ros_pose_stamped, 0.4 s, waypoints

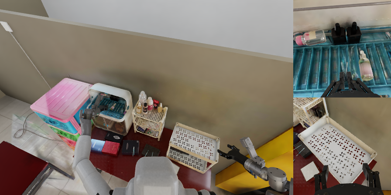R 263 -428 481, 74 33 -58, 41 -91 0, 72. L 703 411 320, 79 -26 -56, -31 -95 0, 7. Camera -63 48 1273, 68 0 -73, 2 -100 1
right_pose: {position: {x: 0.2630, y: -0.4278, z: 0.4811}, orientation: {x: -0.869, y: -0.187, z: -0.448, w: 0.094}}
right_gripper: {position: 0.0724}
left_pose: {position: {x: 0.7029, y: 0.4113, z: 0.3204}, orientation: {x: 0.872, y: -0.139, z: 0.464, w: 0.075}}
left_gripper: {position: 0.0069}

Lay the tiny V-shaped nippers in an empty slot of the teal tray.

left_pose: {position: {x: 0.7076, y: 0.4101, z: 0.3183}, orientation: {x: 0.872, y: -0.139, z: 0.464, w: 0.074}}
left_gripper: {position: 0.0000}
